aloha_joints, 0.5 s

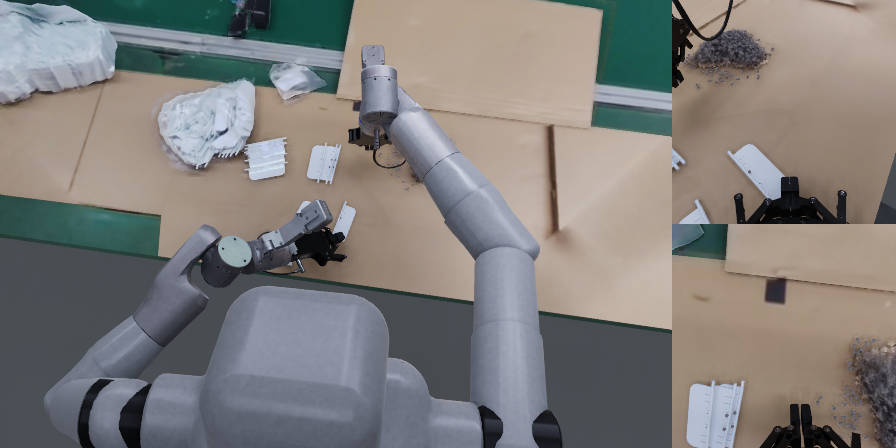R joints 69 4 -67 -45 132 57 -73, 564 -59 42, 16 2 -99, 7 -100 0, 2. L joints -3 33 33 -114 -15 38 -25, 365 -8 27, 41 -72 -56, -87 -49 0, 0. Camera -15 -25 1175, 34 2 -94, 7 -100 0
[-0.046, 0.575, 0.583, -1.988, -0.269, 0.663, -0.431, 0.00, 1.200, 0.072, -1.173, -0.793, 2.301, 0.986, -1.267, 0.03]

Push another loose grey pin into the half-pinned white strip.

[-0.046, 0.575, 0.583, -1.988, -0.269, 0.663, -0.431, 0.00, 1.148, 0.367, -1.339, -1.335, 2.011, 0.933, -0.913, 0.01]
